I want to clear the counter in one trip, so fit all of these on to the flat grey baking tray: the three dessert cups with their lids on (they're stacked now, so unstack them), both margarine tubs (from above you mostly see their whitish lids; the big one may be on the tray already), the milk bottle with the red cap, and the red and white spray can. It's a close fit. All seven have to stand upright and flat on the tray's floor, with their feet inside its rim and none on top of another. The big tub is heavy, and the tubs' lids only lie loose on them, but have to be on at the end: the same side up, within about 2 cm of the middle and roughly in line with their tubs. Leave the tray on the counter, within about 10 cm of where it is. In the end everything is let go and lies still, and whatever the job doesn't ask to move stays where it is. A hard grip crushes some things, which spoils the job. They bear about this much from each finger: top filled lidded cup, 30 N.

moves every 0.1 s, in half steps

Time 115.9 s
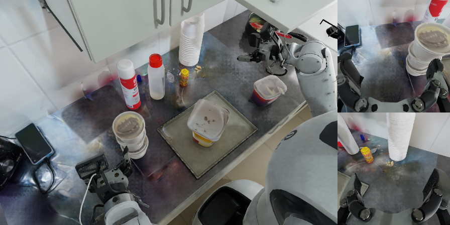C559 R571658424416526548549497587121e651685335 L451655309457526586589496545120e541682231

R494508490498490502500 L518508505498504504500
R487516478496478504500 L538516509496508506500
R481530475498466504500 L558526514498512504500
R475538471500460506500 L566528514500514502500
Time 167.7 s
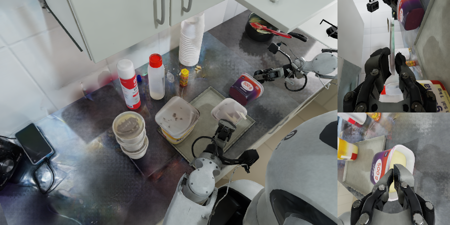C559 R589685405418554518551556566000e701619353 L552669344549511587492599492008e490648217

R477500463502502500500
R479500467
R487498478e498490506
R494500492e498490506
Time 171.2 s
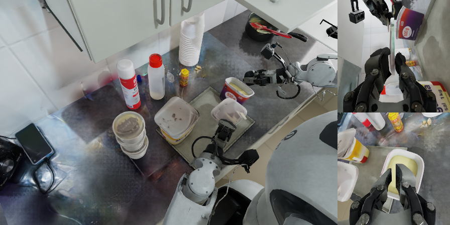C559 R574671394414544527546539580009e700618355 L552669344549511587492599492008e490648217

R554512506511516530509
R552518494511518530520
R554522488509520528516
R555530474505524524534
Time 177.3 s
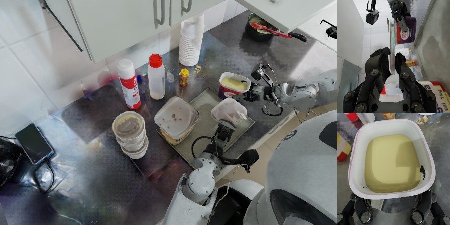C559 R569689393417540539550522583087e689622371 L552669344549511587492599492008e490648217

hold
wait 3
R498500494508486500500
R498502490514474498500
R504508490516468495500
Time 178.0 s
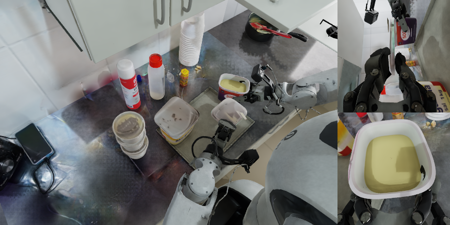C559 R567688390412537530538516591087e690622370 L552669344549511587492599492008e490648217

R504508488516462495500
R503510484514462496500
R501508484514464498500
R501508480510464500500
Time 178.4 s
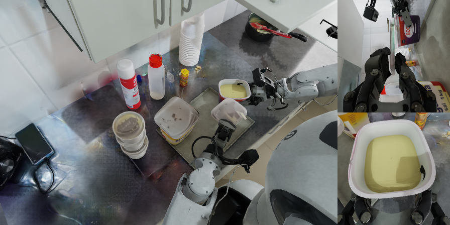C559 R567689386407537509513507599087e692622369 L552669344549511587492599492008e490648217

R499506478506464500500
R499504476504464500500
R497502474504464500500
R497504474504464500500
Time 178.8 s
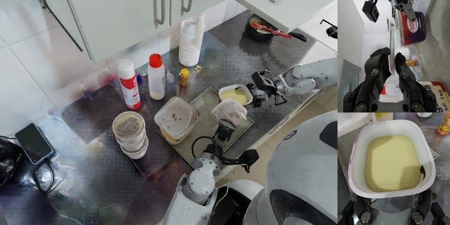C559 R567690378409537481481503598087e688622373 L552669344549511587492599492008e490648217

R499504472504462500500
R499504472504464500500
R499504472504464500500
R501506470502464500500
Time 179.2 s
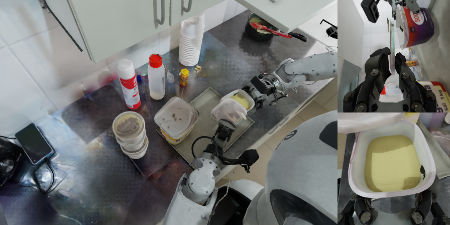C559 R567690371418537457454500589087e682621379 L552669344549511587492599492008e490648217

R501508470502466500500
R501518478500474500500
R502526486500482500500
R504528492500492498500e484512511
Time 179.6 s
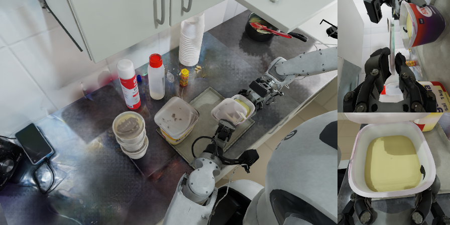C559 R568694367426537444439499580087e675621384 L552669344549511587492599492008e490648217

R502520496e494512502
R502512500
R502506500
R502504500
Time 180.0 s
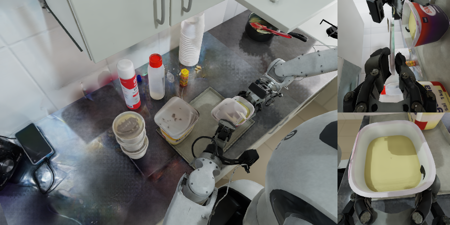C559 R568695367426537444439500579087e674622384 L552669344549511587492599492008e491648218

R502504500
R500504500
R500504500
R502504500
R502504500
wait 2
L516510511
L535520523
L543532525
L539540525
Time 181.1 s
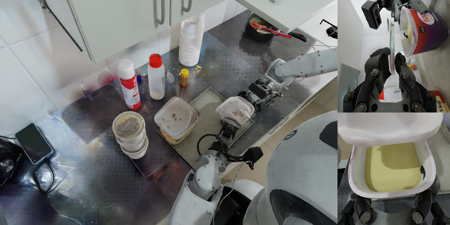C559 R568695367426537444439500580087e674622384 L557673348549510587492599493008e492653222

L525536515
L510528506
L502514502500500498519
L502506500500500498519
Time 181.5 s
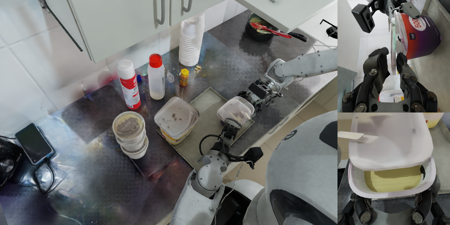C559 R568695367426537444439500580087e674622384 L559678350549510587492599493018e494657224

L504502500500500498513
L502502500
hold
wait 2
L493498484
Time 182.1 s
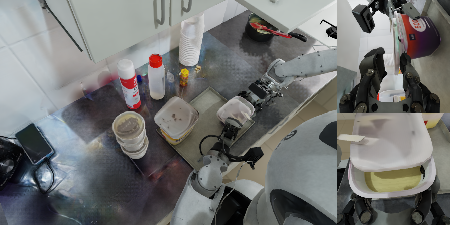C559 R568695367426537444439500580087e674622384 L559678349549510587493599493026e494656224

L483496469
L477498461
L477496461
L485496476
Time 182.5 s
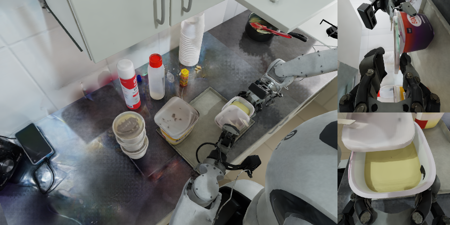C559 R568695367426537444439500580087e674622384 L556678342549510587493599492026e493652218

L494498494
hold
hold
hold
L500498500500500502481
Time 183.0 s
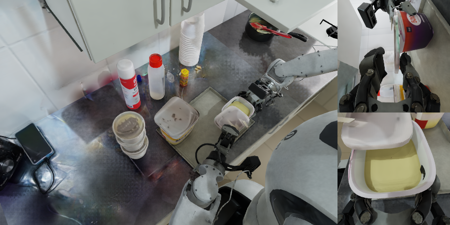C559 R568695367426537444439500580087e674622384 L555678342549510587493599492022e493651217

L500500500500500502481
L504500510500498500490
L509500522
L515500528500498500500
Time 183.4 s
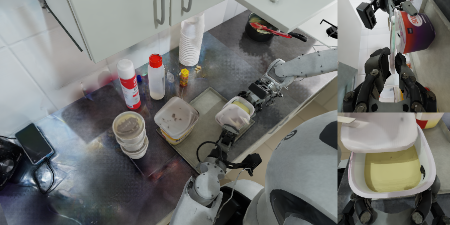C559 R568695367426537444439500580086e674622384 L556677344548510587493599492008e493653218

L515502528
L515504526500498502500
L515508524500496502500
L510506514500498500529
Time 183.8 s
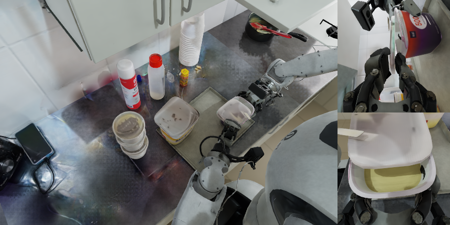C559 R568695367426537444439500580086e674622384 L559678350546510588492599492013e495657223

L506504502500500500529
L502502498500500500519
hold
hold
